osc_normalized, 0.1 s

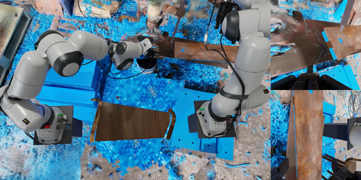R 487 -568 142, -62 7 -78, -77 9 63, 89. L 396 -185 47, 26 -65 -71, -47 -73 50, 0. Camera -175 -17 1163, 28 -1 -96, -4 -100 0

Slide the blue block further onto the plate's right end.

[-0.002, -0.002, -0.001, 0.000, 0.000, 0.000, -1.00, 0.000, 0.000, 0.000, 0.000, 0.000, 0.000, 1.00]
